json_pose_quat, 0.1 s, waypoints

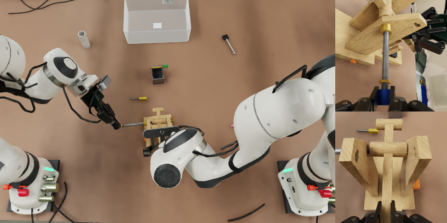R 92 24 137, 54 8 -84, 13 -99 0, 15. L 166 196 156, -60 -60 -54, -64 -5 77, 20. Camera -239 -15 1154, 42 1 -91, 0 -100 -1
{"right": {"position": [0.092, 0.024, 0.137], "rotation": [0.021, -0.957, -0.064, -0.283], "gripper": 0.015}, "left": {"position": [0.166, 0.196, 0.156], "rotation": [0.473, 0.720, -0.501, -0.085], "gripper": 0.020}}

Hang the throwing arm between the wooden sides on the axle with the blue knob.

{"right": {"position": [0.092, 0.023, 0.134], "rotation": [0.021, -0.956, -0.062, -0.285], "gripper": 0.000}, "left": {"position": [0.170, 0.189, 0.163], "rotation": [0.461, 0.728, -0.498, -0.094], "gripper": 0.000}}
